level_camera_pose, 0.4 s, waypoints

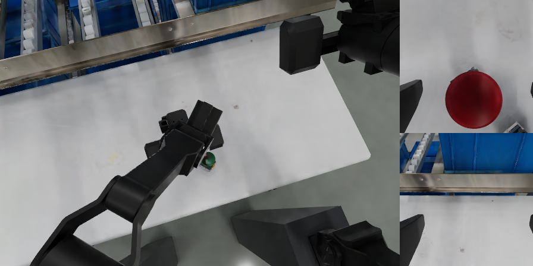R 175 310 267, -25 63 74, 95 2 30, 86. L -40 671 183, -13 93 35, 95 1 32, 86. Camera 746, 1 95 30, 100 -1 0
R544577317475563574595502530086 L490668296487593535595501532086

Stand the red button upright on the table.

L489668295487593535595501532008
